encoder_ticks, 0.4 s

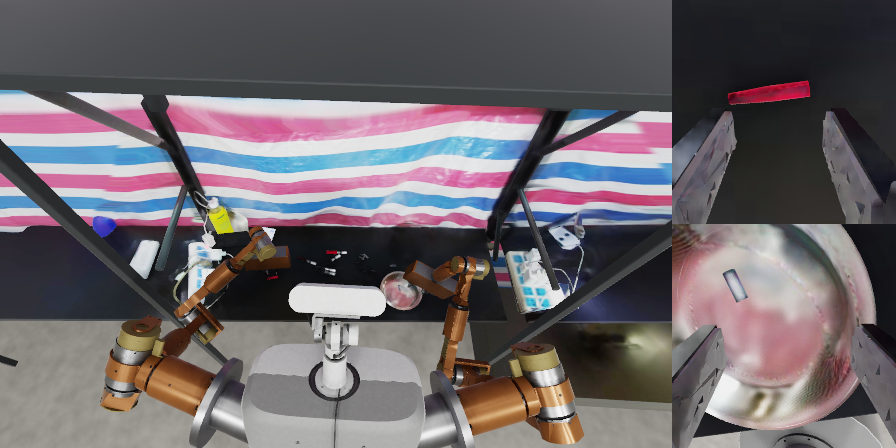R joints 146 -95 -68 -109 5 123 22, 411 -263 81, 15 23 -96, -32 -91 -27, 43. L joints 23 81 -60 -94 -31 117 -62, 456 265 58, 3 -1 -100, 13 -99 1, 30. Camera -132 -15 1280, 55 4 -83, 6 -100 0
3705,962,1280,811,2110,3449,2295,43,2306,2973,1363,975,1692,3377,1344,30

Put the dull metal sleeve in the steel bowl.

3818,960,1176,1021,2009,3342,2142,42,2309,2973,1362,975,1692,3376,1343,29
